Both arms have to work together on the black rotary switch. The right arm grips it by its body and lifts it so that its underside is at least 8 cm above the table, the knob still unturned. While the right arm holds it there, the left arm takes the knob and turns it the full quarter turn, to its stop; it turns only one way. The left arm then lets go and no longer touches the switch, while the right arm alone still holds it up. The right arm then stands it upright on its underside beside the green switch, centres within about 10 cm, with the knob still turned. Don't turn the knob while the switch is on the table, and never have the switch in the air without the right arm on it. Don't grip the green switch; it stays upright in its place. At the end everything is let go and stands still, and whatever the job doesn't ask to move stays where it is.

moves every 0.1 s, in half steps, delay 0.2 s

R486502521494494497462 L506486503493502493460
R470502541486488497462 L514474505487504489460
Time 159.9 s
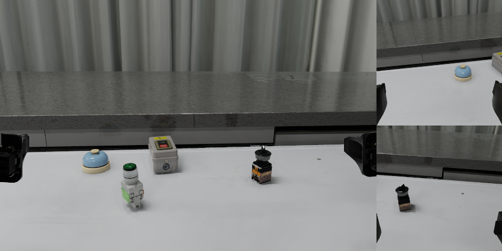C519 R570544370481521596598500519100 L435539358496513599600509503100

R456504560484482495477 L521460510482506482460
R447500569488482495500 L529442515484508476460
R445496573490482497500 L531440517485508472473
R445500575492482497500 L534444519485508470489
R445506575492482499500 L536450519485508470500
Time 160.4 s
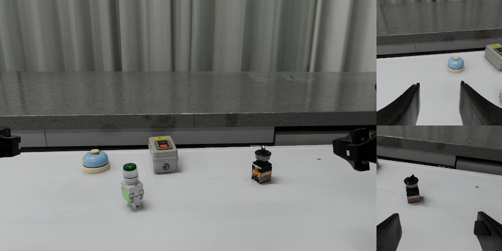C519 R564548379473534590596498529063 L437537359500526597600502499032

R445510573494482499500 L536452519485508470500
R445512571494482499500 L538452520485508470500
R453512568496486502500 L538454520486506473500
R460510559496488502500 L537456517488506475500
R465506547500488502500 L533460515492504479500
